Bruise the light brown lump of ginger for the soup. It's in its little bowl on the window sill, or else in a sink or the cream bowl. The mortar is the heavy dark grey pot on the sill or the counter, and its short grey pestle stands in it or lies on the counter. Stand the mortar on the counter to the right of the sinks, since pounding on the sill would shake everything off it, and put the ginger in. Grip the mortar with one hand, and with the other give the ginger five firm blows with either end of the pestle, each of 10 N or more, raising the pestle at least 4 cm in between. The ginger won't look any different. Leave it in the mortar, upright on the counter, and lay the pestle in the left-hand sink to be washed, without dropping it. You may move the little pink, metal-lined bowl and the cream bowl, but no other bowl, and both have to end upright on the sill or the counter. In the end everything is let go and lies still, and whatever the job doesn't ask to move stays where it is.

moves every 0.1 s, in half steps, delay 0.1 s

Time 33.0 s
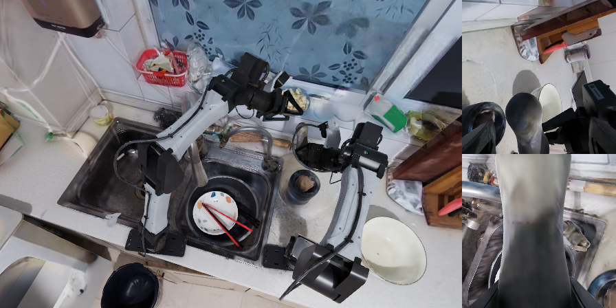C559 R557660349453566558586548516040 L551641370591541492535416458064

R502464525519504493490 L506514504
R509466525521504493490 L506516504
R509468525521504493490 L505520502
R509468525521502493490 L505520502
R509466525520502491490 L505518502
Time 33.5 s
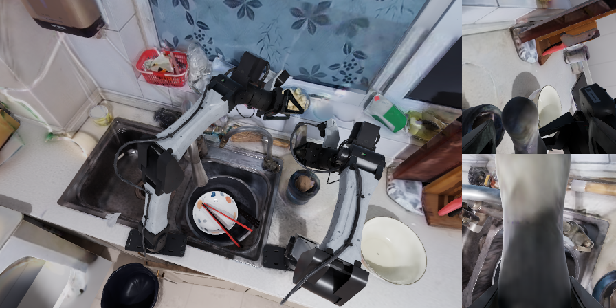C559 R556660350453565559586549514040 L552641370591541492534416458064

R508468523518500491490 L503512501
R507472519516500492490 L502506499
R507476513513500493490
R505480509509500497490
R502484506506500498490
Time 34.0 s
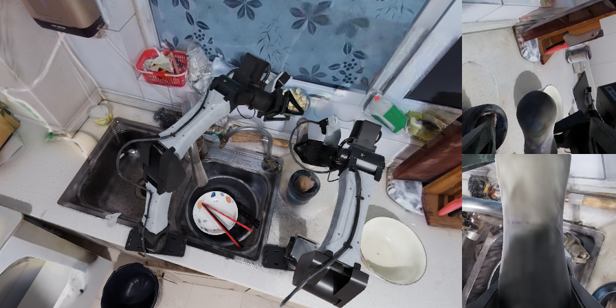C559 R557658352455563564587546516040 L552643371591542492535416459064

R501494502
hold
hold
hold
L519508489500500500495
L540518480500500500495
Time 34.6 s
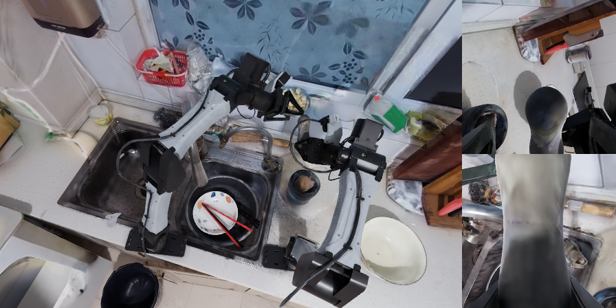C559 R557656353456562565588544517040 L552643371591542492535416459063

L551524482
L556530485
L550532497
L543532508
L529524509
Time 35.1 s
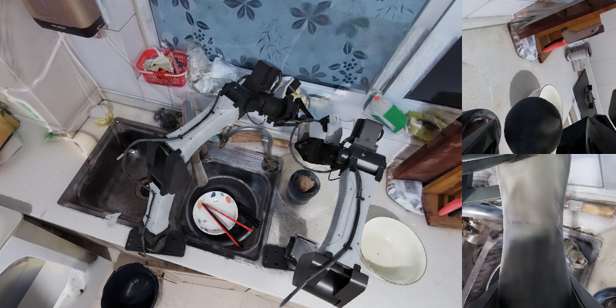C559 R557656353456562565588544517040 L560646367590542490534416458060

L519512506
L510502505
L508498504
L507500502
L507500502
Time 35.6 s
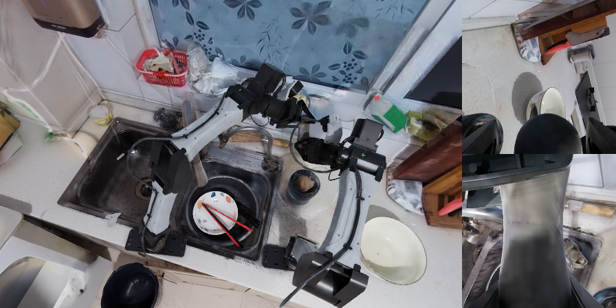C559 R557656353456562565588544517040 L562648368590542491536416459060

L506502500499498498460
L504504499500500500460
L502506499500500500460
L502506499500500500464
L502506499500500500464
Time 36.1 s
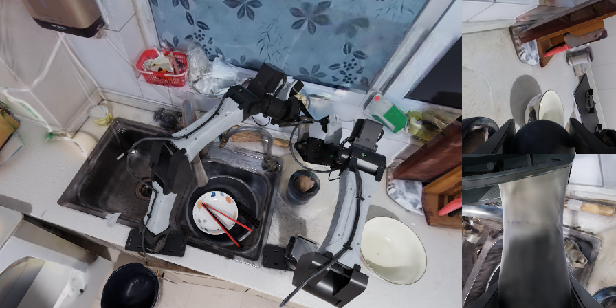C559 R557656352456562565588544517040 L563647368591541492535416459036

L500504500501500502464
hold
hold
R498498501503498501531
R498498501503498501531
R496498501503498501527
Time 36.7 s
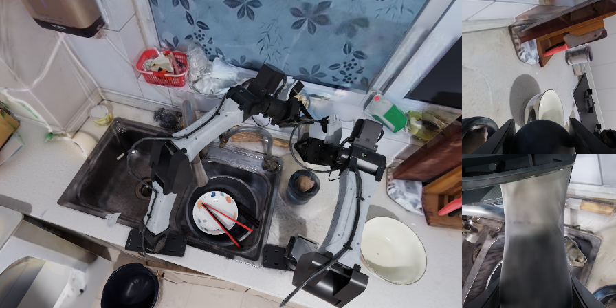C559 R557656352455561565588545518055 L563648368590542492535416459036

R502506499 L499492496
R506510498494504496500 L499484496
R508512499494504496500 L499480496500502494490
R508512499494504496500 L499480496500502494490
R508512497495504498500 L499482496500502494490
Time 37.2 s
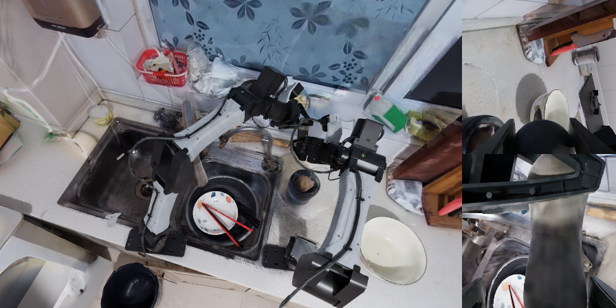C559 R556655353454560566587545520069 L563651368589544493538417459036

R517494481495502498500 L499482496500502494490
R526478465 L499482498
R534452458501504502500 L499484498
R530428458509504507500 L499486498
R511438464510498509500 L498488501
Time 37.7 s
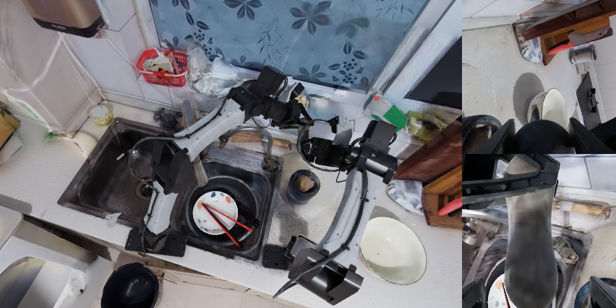C559 R563651349460561568589543514069 L564650368590543491536416459036

R502434476514500516500 L496490501496496499490
R498432488516502520500 L494492500488494502490
R501426496518506521500 L496492499486492503490
R497428499517506519500 L494492500480490503490
R491436499516504520500 L494492500476488504490
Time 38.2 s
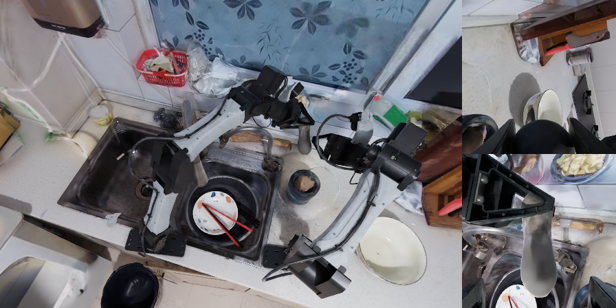C559 R567639346462553576588545513069 L564649368590542491537414464036

R489446500513504519500 L492490501474486505490
R491456499510504518500 L492492501479488505490
R491468499507502513500 L490490501470486506490
R493474498507500508500 L489492504465482508490
R494478500506498506500 L487492507457478509490
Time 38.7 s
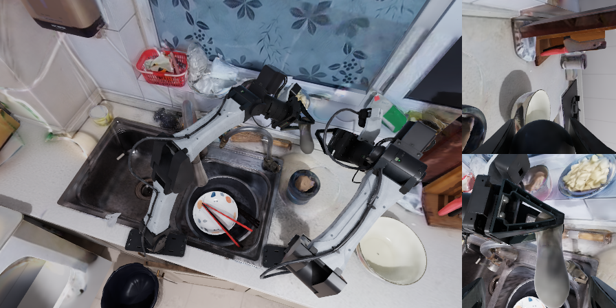C559 R567633346461547579585551512069 L564649368590542491540411479036

R494480500506498504500 L486500509453476510490
R494482500506498504500 L484506510450474513490
R494482500506498504500 L483508512448474514490
R496486499 L485510512446474515490
R498490501 L486514515446474515490
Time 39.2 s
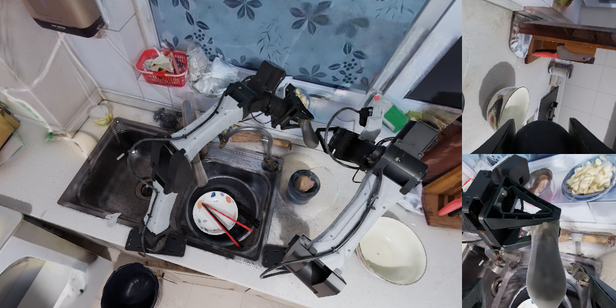C559 R566631346460544580585552514069 L562645368590543492543410507036

R498494501 L488524515444474515490
L491534516443474518490
L492538513441474519490
L492536513443476518490
L492534513448478516490
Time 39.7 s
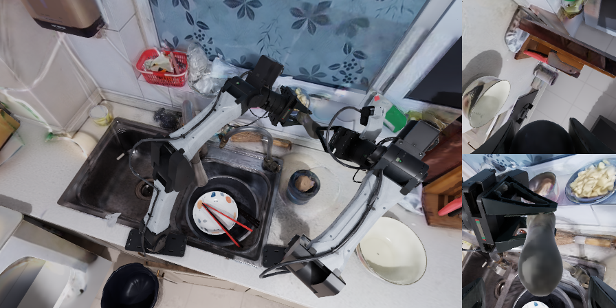C559 R566630346459543581584552515069 L560643369589544492544418537036

L492532513456480513490
L493532511468486511490
L494532508476492511490
L496532508484496510490
L496530508487498511490
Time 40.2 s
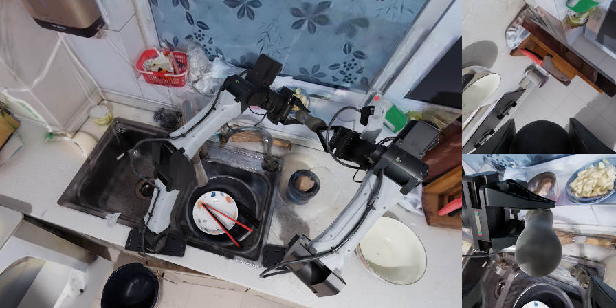C559 R566630346459543581584552515069 L560643369589545492542427554036

L499530509489498510490
L499530509490498508490
L496530508492498507490
L497524503494498506490
L498518501496500506490
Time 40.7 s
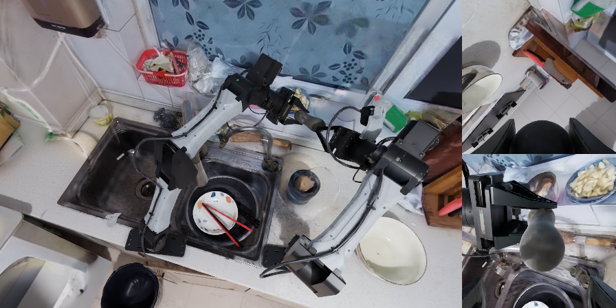C559 R566630346459543581584552515069 L559645370588547492543430557036

L502516499
L502510499
hold
L499490498
L499488498
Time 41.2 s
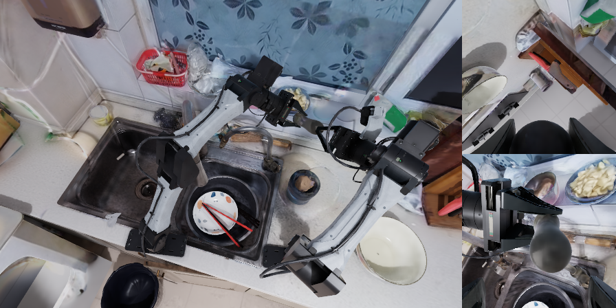C559 R566630346459543581584552515069 L559649370586550490545434560036

L499488498
L499488498
L499488498
L500488500
L500490500
L500490500
L500490500
L499490498
L500490500
L500494500
L500494500
hold
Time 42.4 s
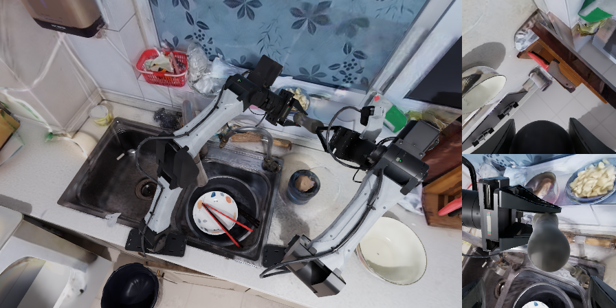C559 R566630346459543581584552515069 L559648370586549490545433559036

hold
R498514518
R494526538
R489534553
R491534558
R495522553503506497500
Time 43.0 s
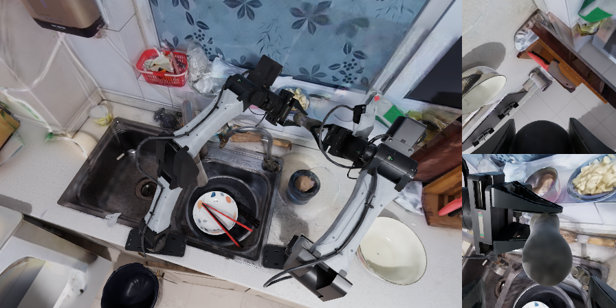C559 R564634351457544579583553516069 L559648370586549490545433559036

R497516546503508497500
R498510537505508496500
R497510533506506498500
R500506523504506499500
R501504515
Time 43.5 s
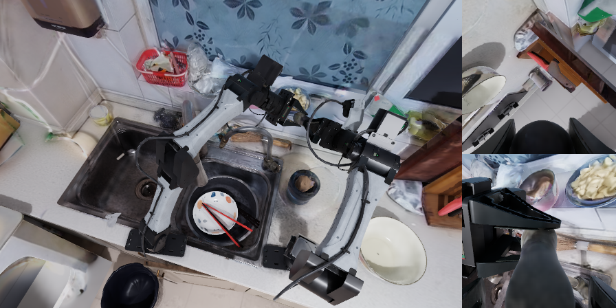C559 R562638358458544579584553514069 L559648371587549490545433559036

R503500508
R501502504
R501504502
R499504503
R498504501502498499460
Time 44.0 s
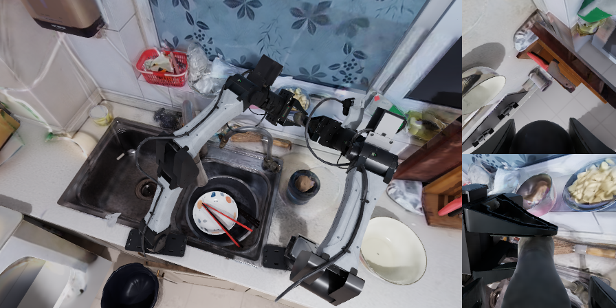C559 R562638360460544581584553513069 L559648371587549491545433559036

R498502501502498499460
R499500498502500499460
R499500498500500500460
R499500498500500500460
R500500500500498500460
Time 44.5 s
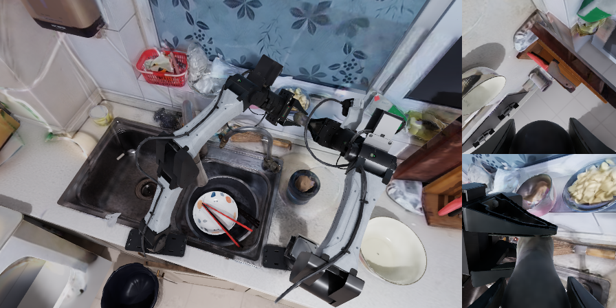C559 R562638360460544581584552513040 L559648371587549491545432558036

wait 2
L499500498497500499530
L499500498499500498530
L499500498500500500527
R498496501 L499514498
R498492501 L503530503492500507500
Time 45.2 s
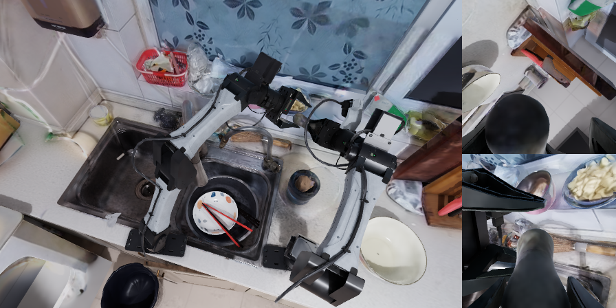C559 R562639360460545580584553513040 L559643370588546492542429556065

R498492501 L501532504492500507500
R498494501 L503532503492500507500
R498494501 L503530503494500506500
R498494501 L503530503494500506500
R511484477500502500490 L503528503494500506500
R523476452498504501490 L503526503494500506500
R527484439488514502490 L501520504495500504500
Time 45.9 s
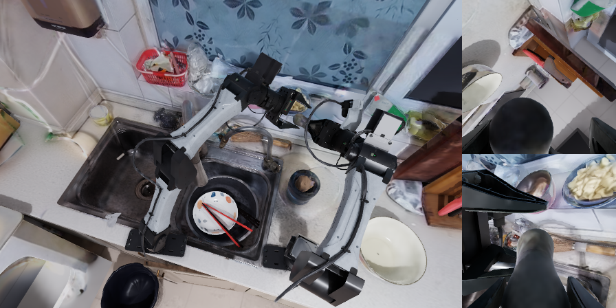C559 R563639358460545580584553512040 L559645370588547491543431558065

R520498436478520504490 L501508502
R503522444468524507490 L498502488510498505500
R504538450462530507490 L494506477519496510500
R510546456460536506490 L487510464531494517500
R516548461458540506490 L484490448545494518500
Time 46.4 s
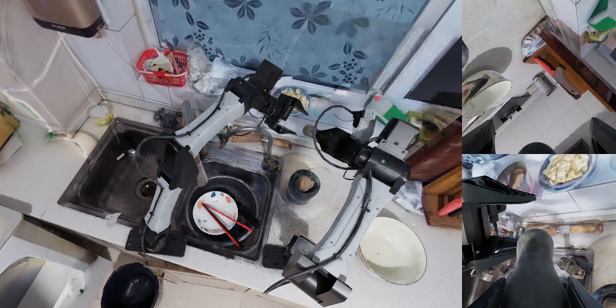C559 R568640349470555578584554494040 L559655370583555491548437561065

R516550462457542509490 L482470443555494517500
R519550464457544509490 L481464452561492517500
R521550463456544507490 L480478462562490519500
R522550460456546507490 L480494473562486520500
R524550460455546505490 L482504479560486521500
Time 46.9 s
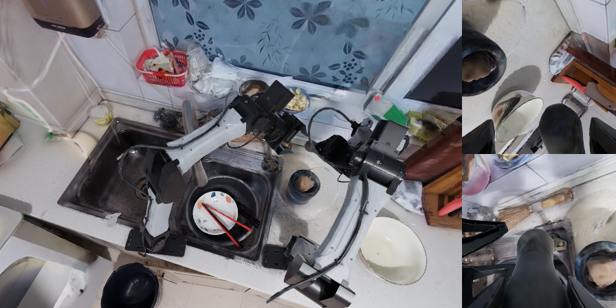C559 R569649344483571568577553464040 L557659355572569504560434545065

R524550460455546505490 L481504483560486521500
R525550462455546505490 L483498489562486519473
R524548460457546505490 L484496491562486519473
R523540462463542503490 L483498493562486519484
R522534465466538501490 L483500495562484519500
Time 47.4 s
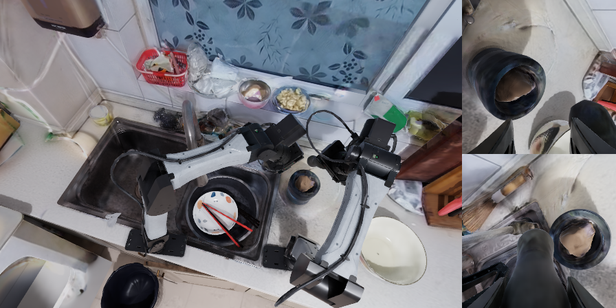C559 R572657339493585552564544437040 L555671346557578525573437528039

R515524471477528500490 L483504500562484519500
R513516476482518498490 L485506501561484517500
R509510482489512498490 L487508505561484517500
R507508483490510497490 L488506508557484516500
R505508485490508497490 L491494516546486509500
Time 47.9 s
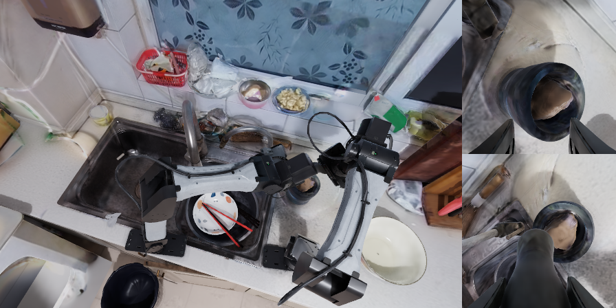C559 R574660337497589545557538427040 L553681339543576549583445513038

R505508485490508497490 L494500519541486509500
R504506488493506498490 L494510519537486510500
R503504490496504499490 L494518513534488511500
R502502495 L496514508531492510500
L495504510526492508500
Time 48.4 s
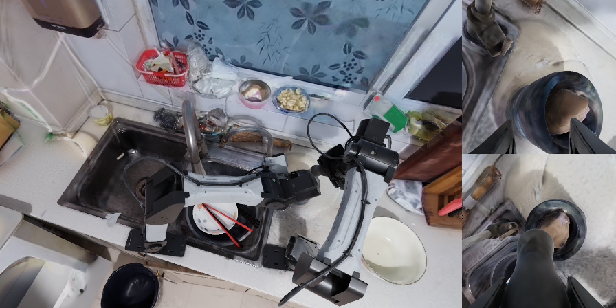C559 R574660335499591542555535424040 L553686339535569563586450507038

L496496512525492506500
L496496512524492507500
L494502508522494507500
L494506506522494509500
L494502506520494508500
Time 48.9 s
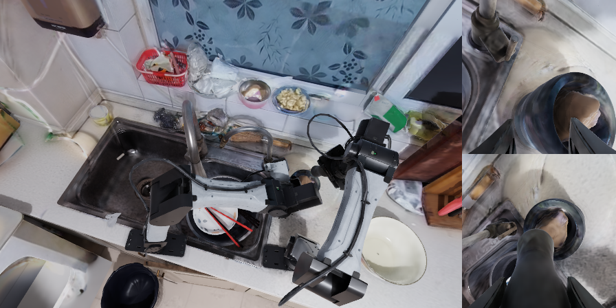C559 R574661335500591541555535424040 L553689338531565569588453505038

L494496508518494504500
L494490508516496503500
L495486510513496502500
L494486508511496502500
L496486508511496502500
